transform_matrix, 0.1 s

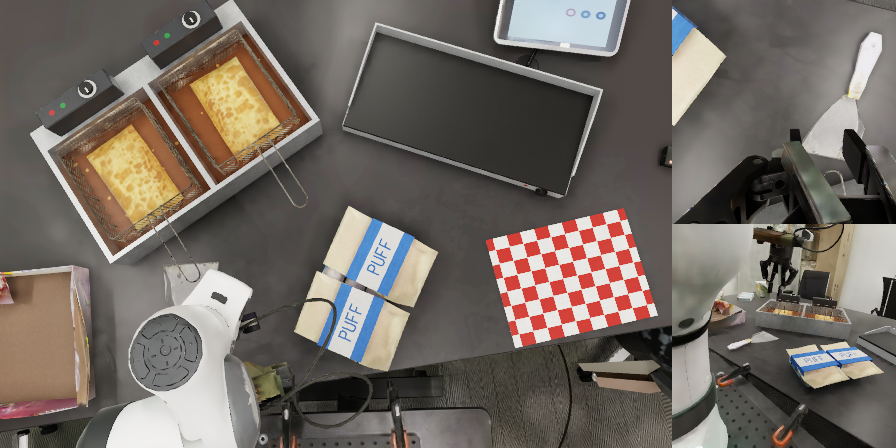R 382 220 260, -2 12 -99, -33 94 12, 36. Camera 451 -1 1072, 13 5 -99, 1 -100 -5
matrix: -0.944 -0.330 -0.024 0.382 -0.331 0.937 0.115 0.220 -0.015 0.117 -0.993 0.260; gripper: 0.036

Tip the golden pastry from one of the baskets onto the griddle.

matrix: -0.935 -0.353 0.025 0.408 -0.347 0.929 0.130 0.257 -0.069 0.113 -0.991 0.251
